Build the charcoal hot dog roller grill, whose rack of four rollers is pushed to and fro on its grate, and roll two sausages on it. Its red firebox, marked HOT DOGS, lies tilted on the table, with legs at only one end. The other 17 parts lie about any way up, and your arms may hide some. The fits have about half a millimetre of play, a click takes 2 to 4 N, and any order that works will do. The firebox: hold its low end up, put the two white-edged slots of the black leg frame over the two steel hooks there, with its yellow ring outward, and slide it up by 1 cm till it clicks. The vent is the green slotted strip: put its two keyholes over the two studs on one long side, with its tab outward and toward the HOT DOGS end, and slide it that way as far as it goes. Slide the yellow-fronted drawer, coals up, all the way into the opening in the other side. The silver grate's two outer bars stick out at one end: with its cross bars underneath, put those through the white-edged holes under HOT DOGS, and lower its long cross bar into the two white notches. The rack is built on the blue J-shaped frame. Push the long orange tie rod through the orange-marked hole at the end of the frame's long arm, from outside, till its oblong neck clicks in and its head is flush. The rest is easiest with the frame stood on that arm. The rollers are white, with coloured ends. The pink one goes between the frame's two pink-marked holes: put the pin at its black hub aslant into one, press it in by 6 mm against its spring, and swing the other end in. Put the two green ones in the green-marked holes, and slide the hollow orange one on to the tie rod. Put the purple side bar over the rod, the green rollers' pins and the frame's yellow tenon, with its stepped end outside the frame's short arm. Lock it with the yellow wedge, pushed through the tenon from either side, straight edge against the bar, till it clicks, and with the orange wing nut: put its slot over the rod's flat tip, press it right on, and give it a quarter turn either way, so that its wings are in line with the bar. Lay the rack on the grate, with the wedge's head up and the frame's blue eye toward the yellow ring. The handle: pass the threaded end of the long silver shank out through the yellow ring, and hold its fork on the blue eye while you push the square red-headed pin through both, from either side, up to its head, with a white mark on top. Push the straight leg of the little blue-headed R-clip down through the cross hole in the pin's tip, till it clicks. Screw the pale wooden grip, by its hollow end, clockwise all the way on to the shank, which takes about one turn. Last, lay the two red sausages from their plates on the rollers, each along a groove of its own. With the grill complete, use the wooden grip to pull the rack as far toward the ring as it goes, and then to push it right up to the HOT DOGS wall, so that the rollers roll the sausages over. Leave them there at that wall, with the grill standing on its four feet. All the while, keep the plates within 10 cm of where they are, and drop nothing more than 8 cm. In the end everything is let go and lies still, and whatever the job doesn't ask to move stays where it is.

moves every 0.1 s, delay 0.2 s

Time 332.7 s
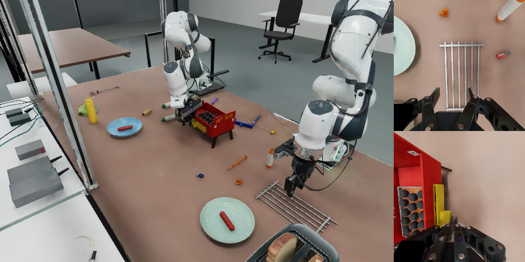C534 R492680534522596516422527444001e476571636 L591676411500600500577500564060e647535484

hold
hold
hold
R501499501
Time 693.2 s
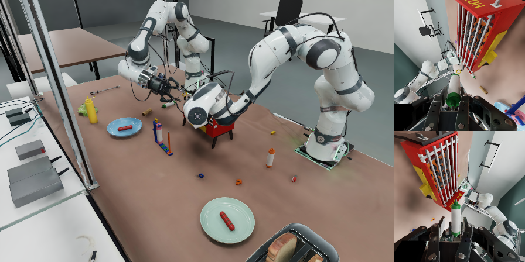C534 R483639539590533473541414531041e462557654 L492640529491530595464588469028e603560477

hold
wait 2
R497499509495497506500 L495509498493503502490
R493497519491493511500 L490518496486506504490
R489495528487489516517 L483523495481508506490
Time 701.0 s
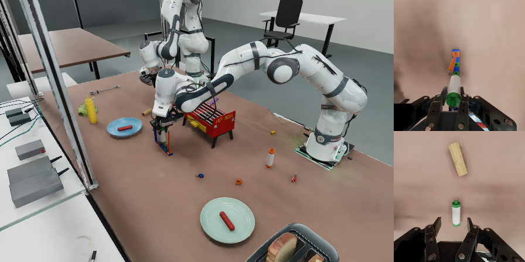C534 R445680628522597515434503575058e483533689 L456679516486597522418501442028e583585501

L499503500
L499503500
L499503500
hold
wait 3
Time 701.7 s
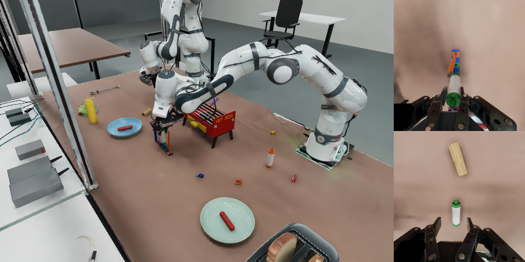C534 R445680628522597515434503575058e483533689 L456680516486597522418501442028e583586501

L499498500
hold
hold
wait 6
L501502500
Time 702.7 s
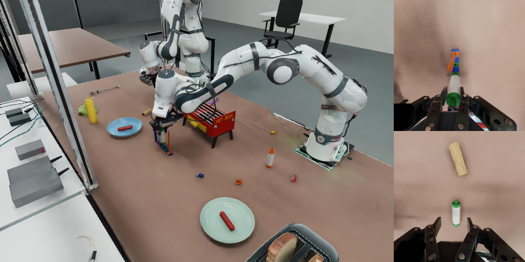C534 R445680628522596515434503575058e483534689 L456680516485596522419501442028e583586501

L501503500501499499490
L500503500
L501503500
L500503499
L500503499
L500503499
L500503499
L500502499
L500502499
hold
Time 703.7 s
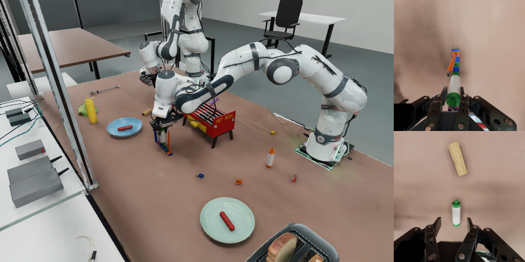C534 R445680628522596515434503575058e483534689 L456680516485596522419501442028e583586501

hold
hold
hold
hold
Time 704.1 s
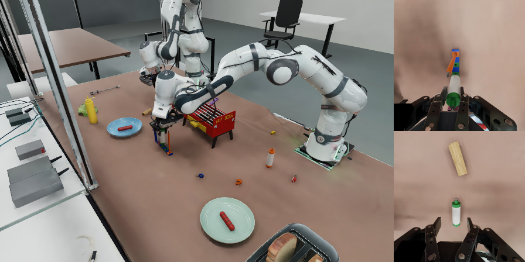C534 R445680628522596515434503575058e483534689 L456680516485596522419501442028e582586501

hold
hold
hold
hold
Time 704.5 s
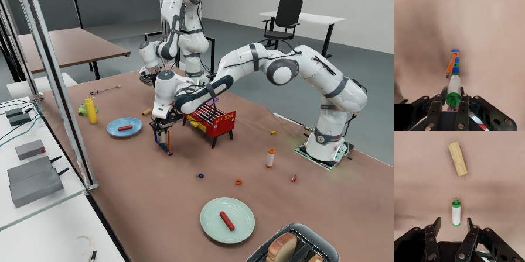C534 R445680628522596515434503575058e483534689 L456680516486596522419502442028e582587501

hold
hold
L501500501
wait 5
L501501501
L501503501
L501503500
L501503500
L500502500
hold
hold
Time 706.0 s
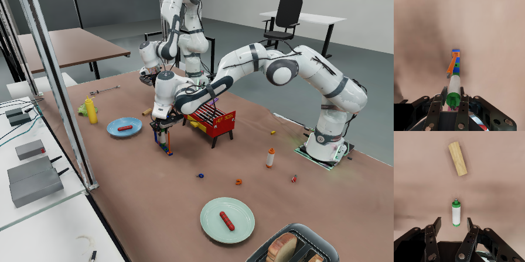C534 R445680628522596515434503575058e483534689 L456681516486596523419502441028e582587501

hold
L500502500
L500503499
L500503499
L500503499
L500503500
L500503500
L500502500
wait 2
L500502500
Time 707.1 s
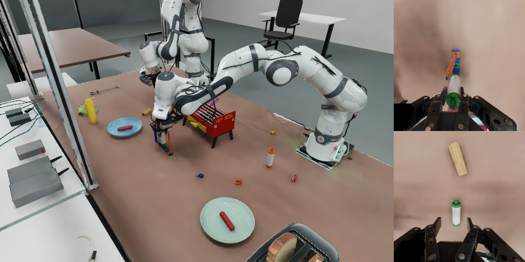C534 R445680628522596515434503575058e483534689 L456682516486596522419502441028e582587501

L499503500
L500503500
L500502500
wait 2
L500500499499500501515
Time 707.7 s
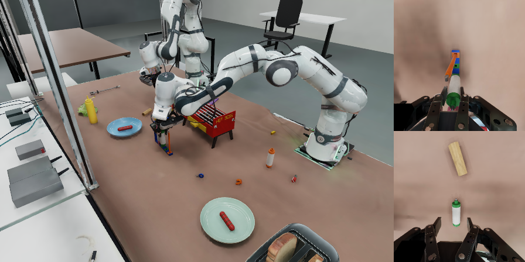C534 R445680628522596515434503575058e483534689 L456683516486596522419502441028e582588501

L500500499499500501515
L500500500499500501515
L501501500500500500508
L502501500
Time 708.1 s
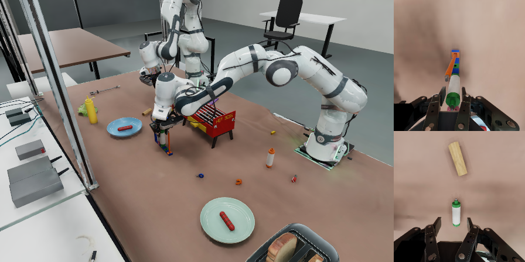C534 R445680628522596515434503575058e483534689 L456682516485596522419501441039e582588501

L503501500
L503501500
L503501500
L503501500
L502500500
L502500500
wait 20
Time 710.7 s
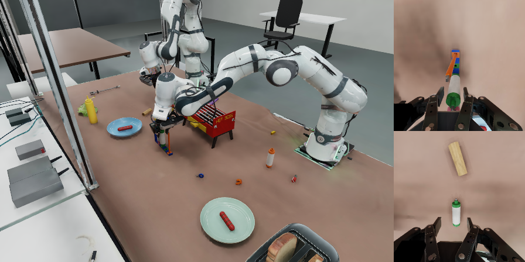C534 R445680628522596515434503575058e483534689 L456683516485596522419501441043e582587501

hold
R501503500 L502489497
R501507501 L503478494
R502508501 L504466493
R503510502 L506459491
R503510502 L504454494500501499500
R502509501 L503453496
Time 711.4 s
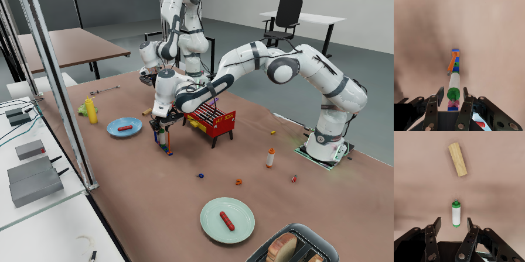C534 R445680628522597515434503575058e483534689 L456677515485596522419501441043e583584500

R502507501 L501463498
R502507500 L497463500500501500506
R502507500 L494462501500501500506
R502507500 L491458502500501500505
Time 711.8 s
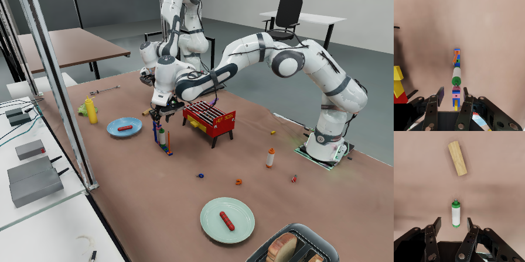C534 R445681628521597515434503575058e483534689 L458663515486596523418502442043e586578500

R501507500 L490454501
R501507500 L491451500
R501507500 L491451498
R501506500 L492466497
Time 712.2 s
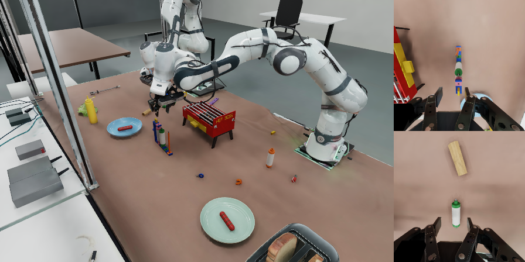C534 R445681628521597515434503575058e483534689 L458650517487596525417503444049e587576500

R501506500 L494467494497498501500
R501505500 L496466492497498501500
R501504500 L498460491497497501500
R501503499 L498468490497497500500
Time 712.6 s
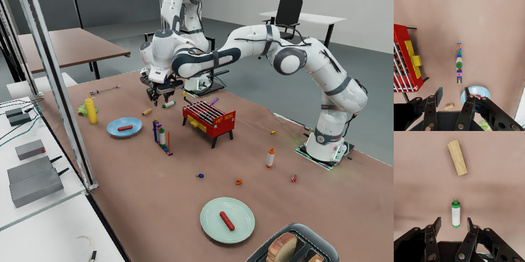C534 R445681629521597515434503575058e483534688 L457638518486596526417503445049e587576500

R500503499 L502466488498498500500
R500503499 L505465487499499499500
R500503499 L504473487
R501503499 L509479488503501498500
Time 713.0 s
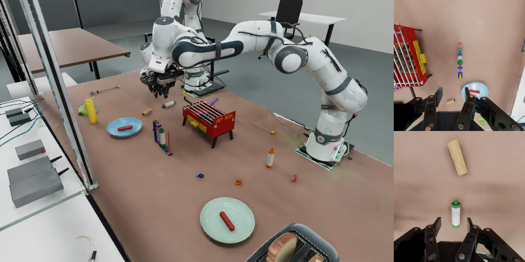C534 R446682629522597515434503575058e482534688 L459627517486596526417503445049e588574500

R501503499 L514487491507504496500
R501503499 L521499495514507495500
R500503499 L525506497519510495500
R500502499 L528510498522511496500
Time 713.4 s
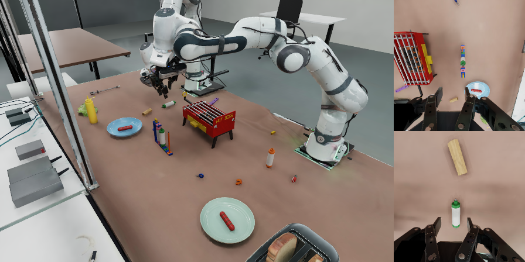C534 R446682629522596515434503575058e482534688 L463620515490595530416508447049e589573497

R500502499 L533511499524511496500
L536506501525509498500
L538502502525508499500
L538498502525506501500
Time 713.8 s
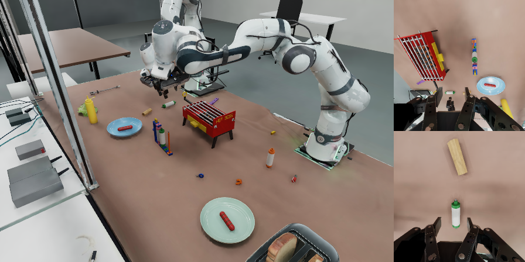C534 R446682629522596515434503575058e482534688 L471622515498586551411522460049e591570491

L538495501525504503500
L537493499525502505500
L536492498524500506500
L533490495523497507500
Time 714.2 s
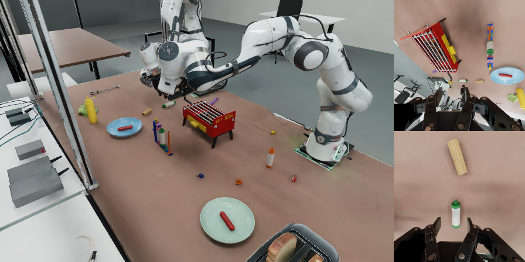C534 R446682629522596515434503575058e482534688 L480621517501569573409531473049e597564484

L530489494523495508500
L526489493521494509500
L523490491519492509500
L518494491515492508500
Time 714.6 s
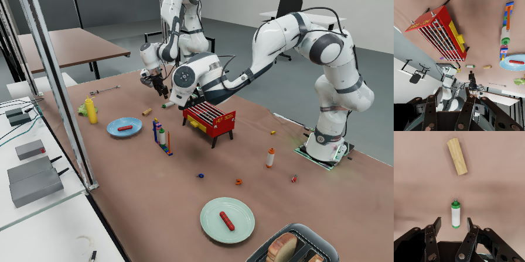C534 R446683629522596515434503575058e482534687 L489618516496547588407531480049e606557479

L515497491512492508500
L510508493508494506500
L505518494506495505500
L500525496503496504500
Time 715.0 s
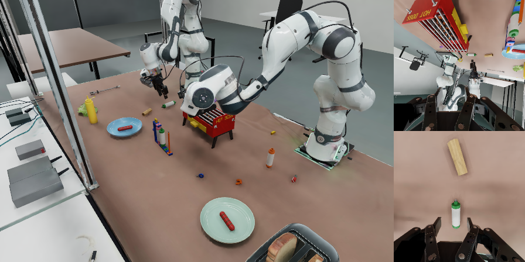C534 R446682628522596515434503575058e482534687 L495617514487531594406528478049e612552477

L496526496501497503500
L493524497500497502500
L491520496
L489516496
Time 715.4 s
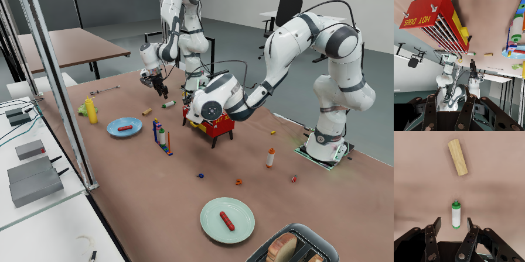C534 R446682628522596515434503575058e482534687 L498623513484527595406526477049e613551476

L489513496
L489512496
L489512496
L489512496
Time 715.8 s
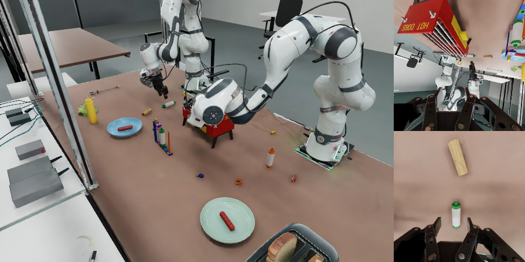C534 R446682628522596515434503575058e482534687 L499628513484527595407526476049e612552476

L489513496
L489510496
L489508497
L489505497
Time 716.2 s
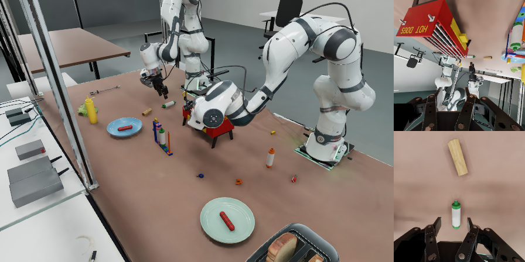C534 R446682628522596515434503575058e482534687 L499630513483527595407526476049e612553475

L488504497
L488503496
L488503497
L488503497
L488503497
L488503497
L488503497
L490502497
